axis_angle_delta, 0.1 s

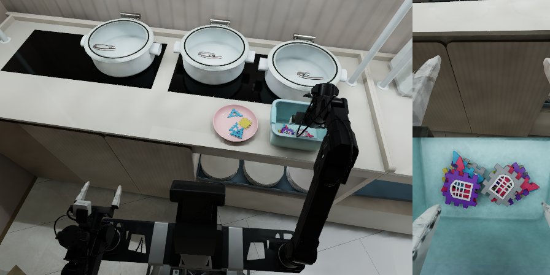R 450 -376 110, 38 -1 -92, -8 -100 -2, 99. L 134 330 112, 100 -1 -6, -1 -100 -6, 99. Camera -120 -27 894, 52 3 -85, 8 -100 1

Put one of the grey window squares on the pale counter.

right position: 0.6 -1.3 -2.2; rotation: -0.42 0.90 -0.06 2.2; gripper: 9.9
